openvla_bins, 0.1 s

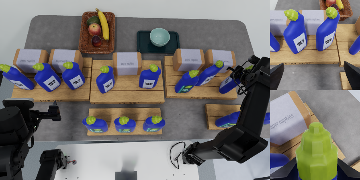R 492 -62 840, 25 -18 95, 83 55 -11, 38. L -335 50 649, -6 -50 87, 100 0 7, 87. Camera 932, 6 -37 -93

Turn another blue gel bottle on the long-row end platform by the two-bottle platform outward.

127 130 127 126 139 157 0 128 128 128 128 128 128 255
